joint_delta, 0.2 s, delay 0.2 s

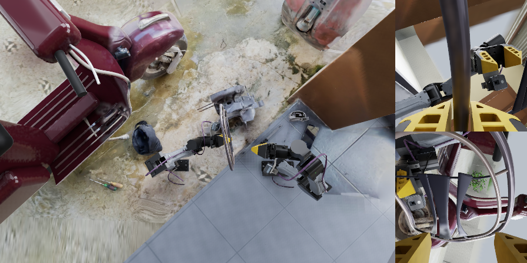R joints 42 63 114 -69 -39 -112, 74 -132 537, 12 97 -22, -16 24 96, 49. L joints -59 80 37 75 26 -89, 134 -26 381, 2 -88 48, -29 45 84, 11. Camera 0 6 1558, 15 11 -98, 1 -99 -11

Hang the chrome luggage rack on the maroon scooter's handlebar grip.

R498475478509483498501 L553436500462438563489
